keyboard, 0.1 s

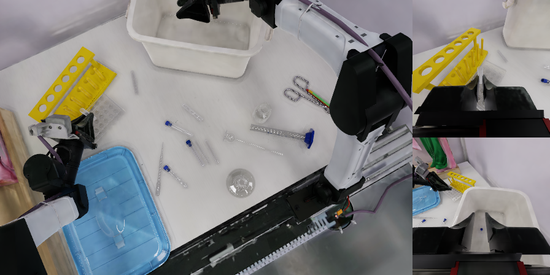R -62 525 421, -98 19 2, 3 2 100, 27. L -328 681 206, 10 11 99, 100 -1 -10, 10. Camera 741, -1 98 21, 100 1 0

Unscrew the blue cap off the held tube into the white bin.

L> x10
